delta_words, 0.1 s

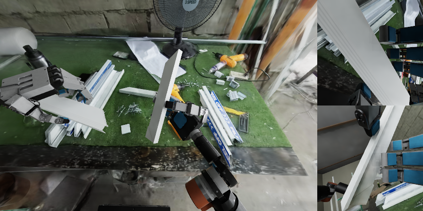R 6 348 262, -79 -58 -19, 57 -59 -57, 17, tips -98 -66 135, -106 -121 140, -57 -101 111, -34 -119 109. L -324 368 254, 8 100 3, 43 -7 90, 37, tips -102 49 144, -110 133 142, -73 131 134, -27 109 93. Camera 582, -2 81 59, 100 2 0

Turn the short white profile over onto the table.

R right 12 down 4 away 8 tipnear 7 ccw 1 tipleft 9 close 2t500500500r500500500 L right 25 away 2 tipright 1 close 6t500501500i500500500m500501500r500500500
